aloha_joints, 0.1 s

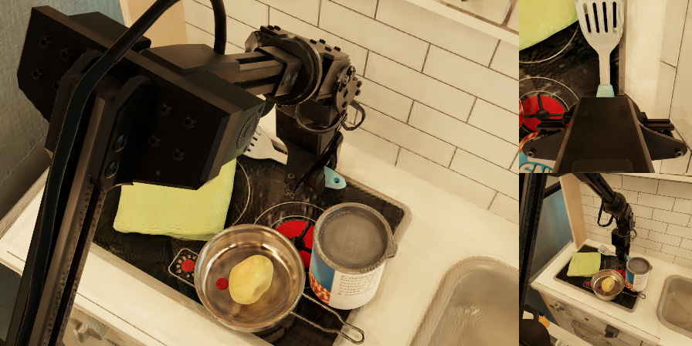R joints 0 36 6 0 43 -91, 377 -7 26, 5 0 -100, 100 1 5, 19. Camera 21 -169 651, 44 28 -85, 54 -84 0
[-0.007, 0.631, 0.113, 0.005, 0.754, -1.588, 0.38]

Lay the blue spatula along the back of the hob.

[-0.019, 0.648, 0.109, 0.010, 0.736, -1.596, 0.60]
